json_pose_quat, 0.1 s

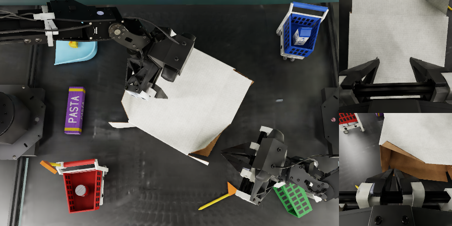R -95 -101 144, 33 75 -57, 91 -40 0, 0. L 64 27 174, -19 -45 -87, -91 41 -1, 63. Camera -165 8 802, 24 3 -97, 1 -100 -3
{"right": {"position": [-0.095, -0.101, 0.144], "rotation": [0.253, -0.743, -0.483, -0.387], "gripper": 0.000}, "left": {"position": [0.064, 0.027, 0.174], "rotation": [0.210, 0.525, -0.813, 0.142], "gripper": 0.063}}

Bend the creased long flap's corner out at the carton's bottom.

{"right": {"position": [-0.092, -0.100, 0.144], "rotation": [0.253, -0.745, -0.480, -0.389]}, "left": {"position": [0.053, 0.020, 0.174], "rotation": [0.220, 0.521, -0.813, 0.142]}}
